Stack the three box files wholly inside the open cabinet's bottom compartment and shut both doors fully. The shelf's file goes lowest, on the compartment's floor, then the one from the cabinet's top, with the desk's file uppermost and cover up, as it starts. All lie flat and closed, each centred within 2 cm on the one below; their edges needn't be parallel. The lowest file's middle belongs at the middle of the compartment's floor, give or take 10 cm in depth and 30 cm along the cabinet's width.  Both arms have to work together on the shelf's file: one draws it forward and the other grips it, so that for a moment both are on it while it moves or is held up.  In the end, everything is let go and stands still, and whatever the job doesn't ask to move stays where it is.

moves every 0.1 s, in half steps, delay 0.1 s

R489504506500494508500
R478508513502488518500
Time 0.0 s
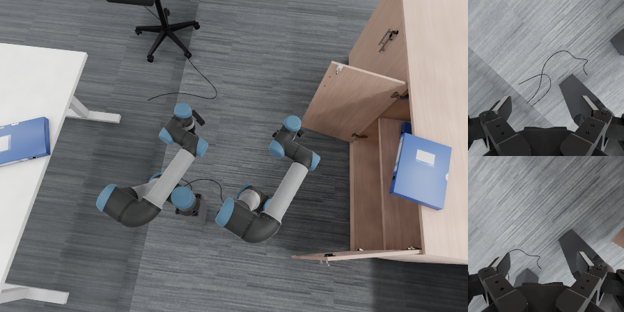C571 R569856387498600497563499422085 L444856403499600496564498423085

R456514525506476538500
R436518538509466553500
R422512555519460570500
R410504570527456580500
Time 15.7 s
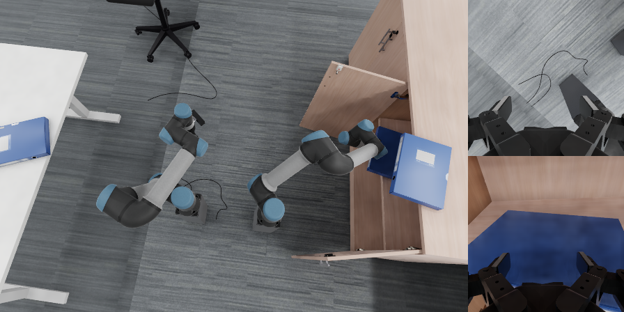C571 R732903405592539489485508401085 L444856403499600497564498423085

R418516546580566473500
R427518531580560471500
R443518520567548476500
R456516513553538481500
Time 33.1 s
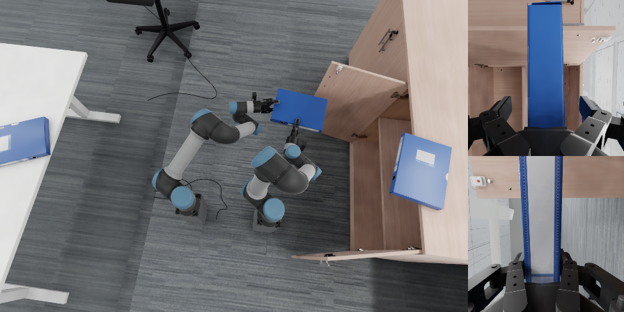C571 R601883441528500596500600500036 L574884469600500505500400501084

R510516490500504500490 L333478514502492502500
R520532479500510500490 L311462535504484501500
R544566458500522500490 L315436573507472505500
R565594440500534500490 L323414604507462507500
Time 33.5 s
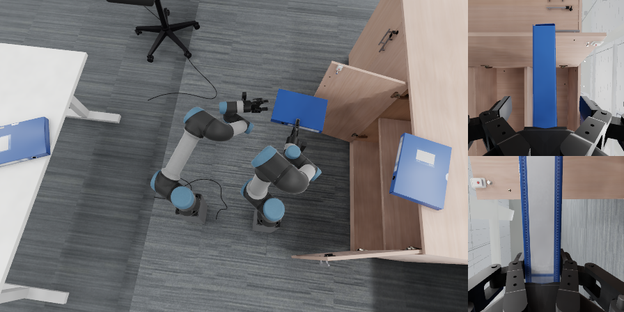C571 R602884441528500596500600500036 L560884470600501506501400501084

R585624419500544500490 L331400623510454508500
R599646406500552500490 L334392635510448510500
R609660396500556500490 L330390635509446512500
R612668389500558500490 L325390632509444514500
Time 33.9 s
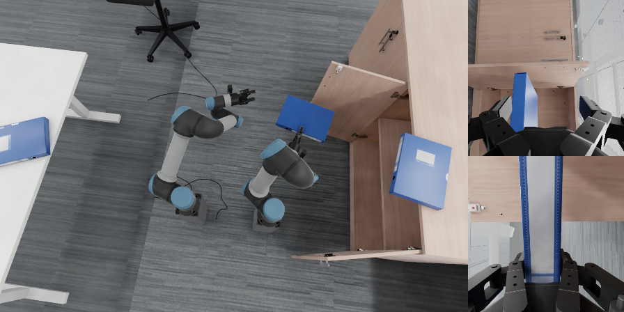C571 R610896434541500591500600500036 L539875482597503522504400498084

R613670385500560500490 L317392624508444517500
R614672382500562500490 L311396615508444519500
R614672382500562500490 L303398602508444521500
R614674382500562502490 L297402593508446521500
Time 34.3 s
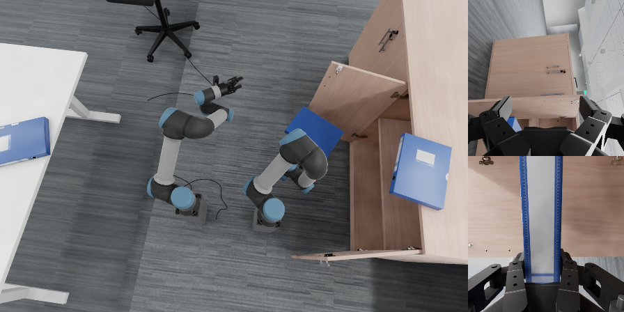C571 R626918420565500576500600500036 L515861500588509547512401496084

R614674382500562500490 L290404580506446521500
R614674382500562500490 L284408569505446524500
R614674382500562500490 L279410556505446524500
R613674383500562500490 L274412545503446526500
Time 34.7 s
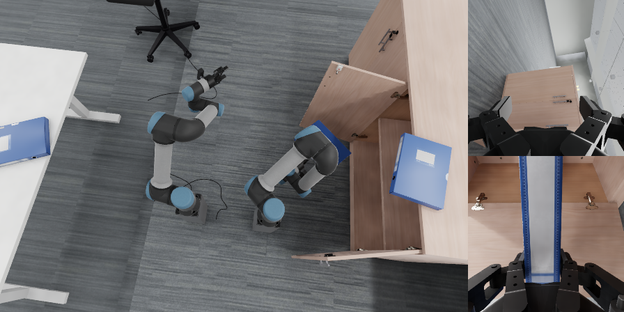C571 R640939406582500557500600500036 L491850511574515565522402497084

R613676383500560500490 L271416529503448526500
R613676383500560500490 L269420517501448526500
R613676383500560500490 L268422503499448527500
R613674383500562500490 L265426491499448527500
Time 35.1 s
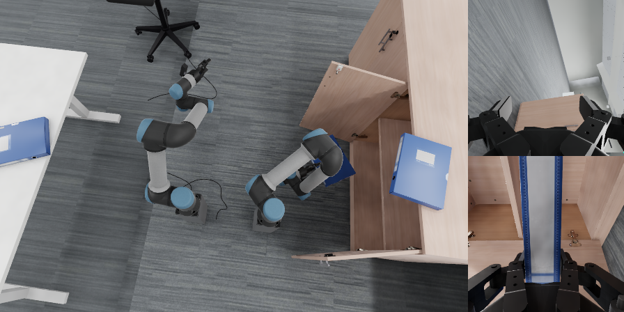C571 R654960393594500535500600500036 L464841516556521580532405502084

R613674383500562500490 L266428477498450529500
R613674383500562500490 L266432465496450529500
R604666391500558500490 L282438455495454527500
R597656396500554500490 L300444450495458526500
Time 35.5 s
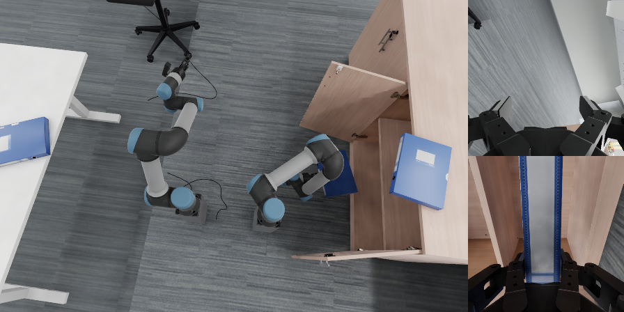C571 R667980379599500510500600500036 L436833515535527590541410511084

R576626415500544500490 L339456454494466522500
R560600433500534500490 L373464459495474517500
R540566455500524500490 L416476470496482511500
R523542471500514500490 L449482480499490506500
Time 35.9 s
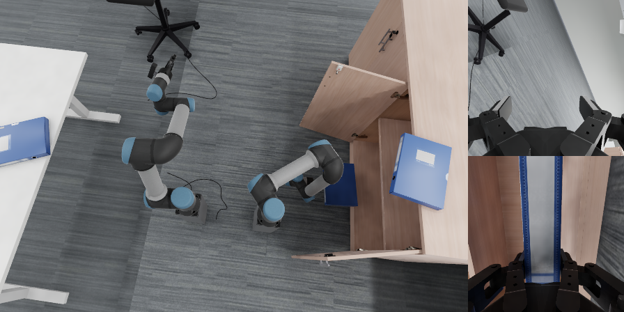C571 R677995369600500492500600500036 L417828510520531593547414519084

R511524483500508500490 L473488487499494504500
R504514491 L486492491
R501508494 L493494493
R499506496 L496496493
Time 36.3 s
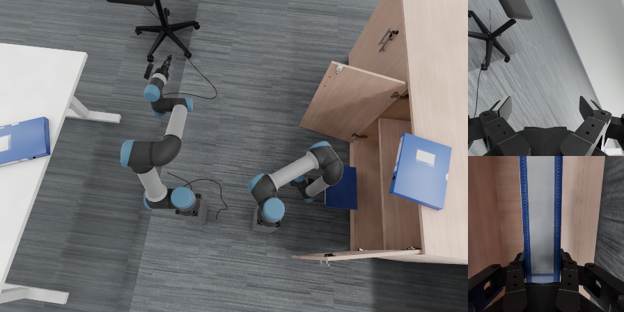C571 R680999366599500487500600500036 L411826509515533593549415522084

R499504496 L497496495
L499496496
hold
hold
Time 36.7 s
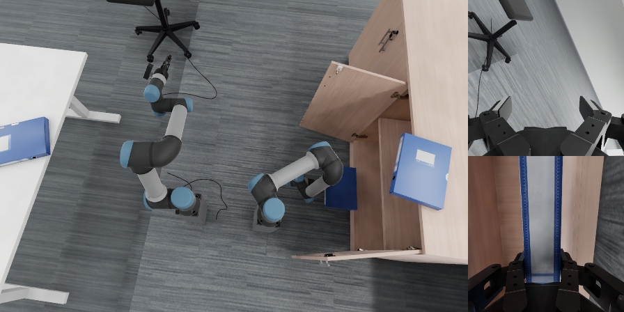C571 R680999366599500486500600500036 L411826508514533593549416522084

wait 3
R518502498 L485498495500498502500
R536506497 L469494488499494504500
R576514490 L433486473498486509500
R612522487 L402478459495478513500
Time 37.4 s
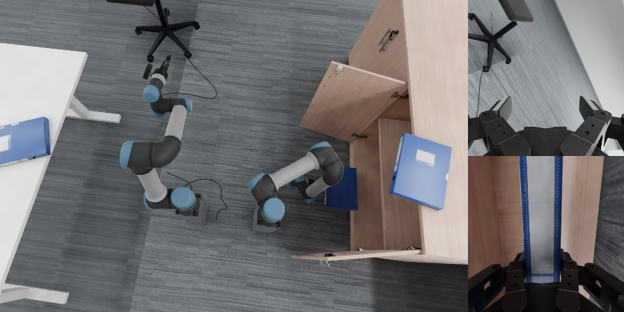C571 R682999365599500486500600500036 L410825507513533593549416523084

R649532481 L364470434491470518500
R675538478 L335464416490464522500
R693542474 L317460395487460525500
R701544473 L308458381485458528500
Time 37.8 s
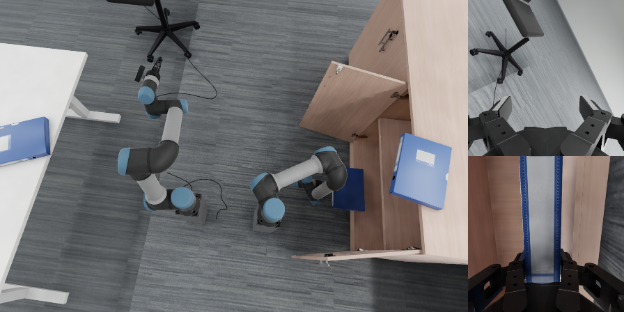C571 R697999364599500486500600500036 L395822501501536593552420531084

R683544474 L309460368484456530500
R665546476 L311460357482456530500
R623544481 L319462346479456529500
R589544486 L323464336479458529500
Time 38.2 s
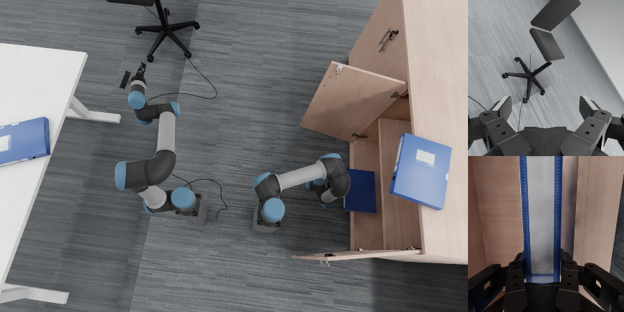C571 R720999361599500486500600500036 L372817486480541589554429545084

R558542492 L332466329477458527500
R538538494 L340468321477458527500
R524528497 L349470313475458528500
R514518499 L358470307473460526500
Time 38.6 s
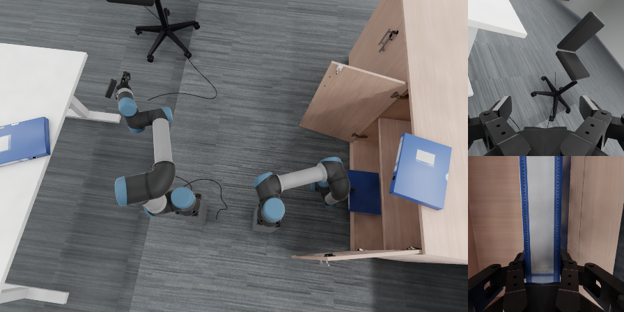C571 R728999359599500486500600500036 L351813466460545580553440560084

R508510500500500500526 L366472299473460526500
R504506501500502500526 L375472293470460525500
R502504502500500500526 L386474287470460525500
R500502500500500500526 L396476283470460523500
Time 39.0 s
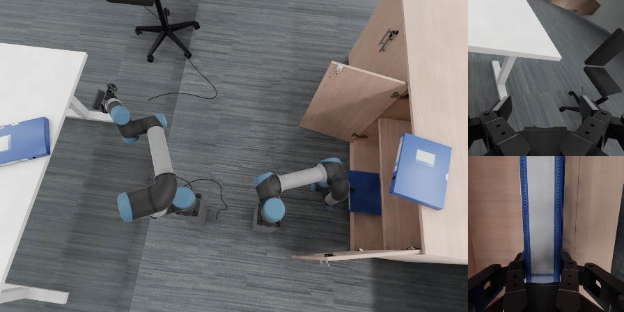C571 R729999359599500486500600500036 L337809445444547568548451573084

R478500504500500500525 L407478278468460521500
R457500507500500500510 L414478275468460521500
R427494511501500506500 L426480270465462519500
R403488514502500512500 L436480268465462519500
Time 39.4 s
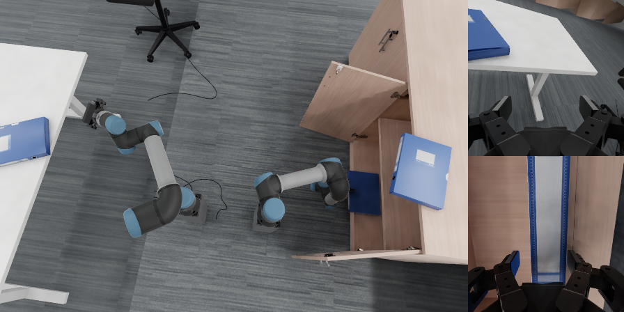C571 R728999359599500486500600500062 L323806416428549549537468587084

R425468512504500530523 L447480264463462518500
R455448509507500543523 L457482262462462516500
R491436504507500556523 L469482273464464516500
R518428500509500562523 L479484288466466513500
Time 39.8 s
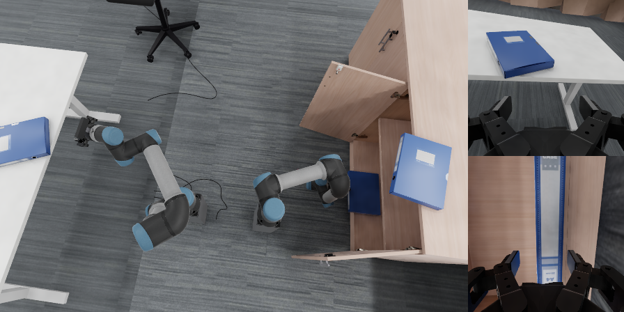C571 R719999360598511486490599501066 L316803388418549529525484596084

R542440497508500547514 L489488327471472510500
R560454492505500534500 L494492362477478507500
R573468489504500520500 L497496409485486505500
R582478489502500510500 L499498445490490502500
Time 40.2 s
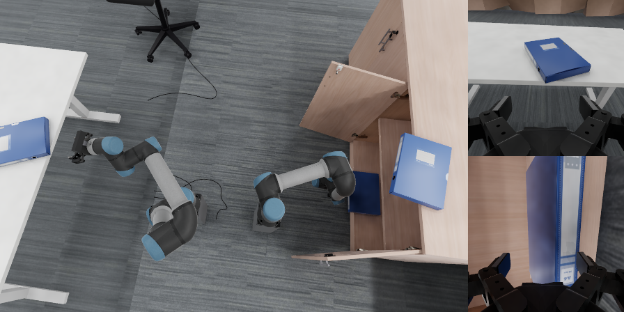C571 R723999360594531487469595504085 L314802366413547513513496599084

R587484488 L498500472494494501500
R592486489 L499500486
R591490487 L499502494
R589494488
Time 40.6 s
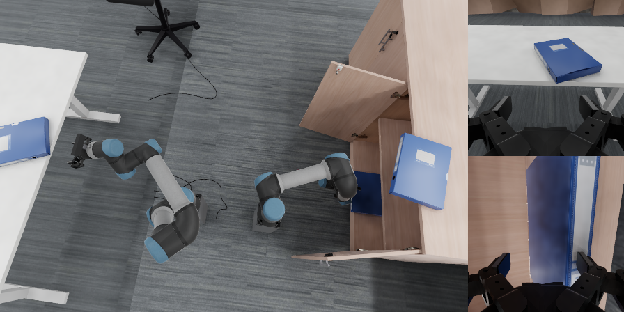C571 R733999359593534487466594504085 L314801361412547509510500599084

R589496486
R587498486
R581500487
R575500488
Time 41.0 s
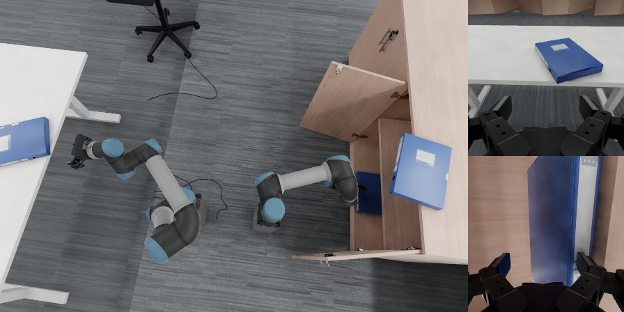C571 R743999358593534487466594505085 L314801361412547508510500600084

R561500489
R551500491
R533500493
R522500496
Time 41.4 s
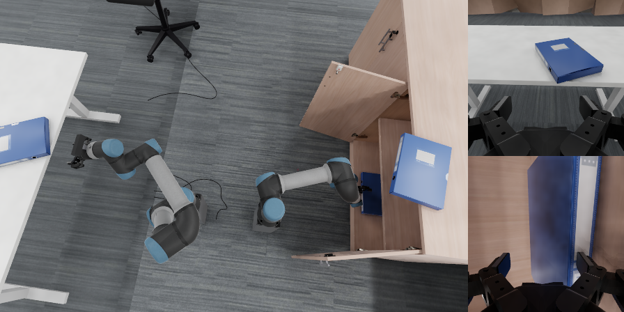C571 R752999357593534487466594505085 L314801361412547508509500600084

R512500498
R504500497
R502502498
hold
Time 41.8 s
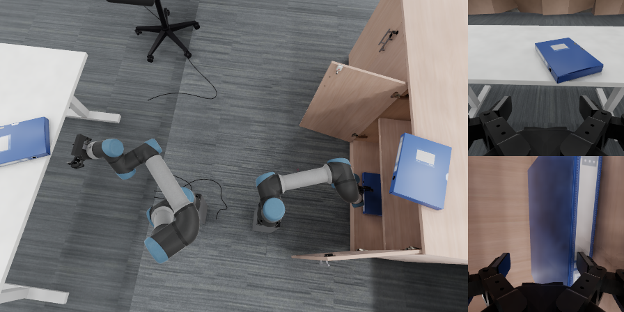C571 R754999356593534487466594505085 L314802361412547508510500600084

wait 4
R478494504 L482496514
R457488507 L465494530
R413476512 L426492558500502498500
R375460520 L390490582
R341436523 L353498600502504498500
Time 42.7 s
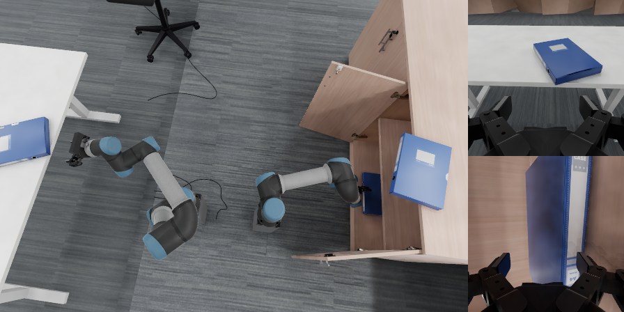C571 R748999356593535487465594504085 L310801364412547509510500600084

R317416526 L325508612
R313386522497500496500 L304526610502506498500
R314364520493502497500 L291542605
R335334514489502496500 L284560592
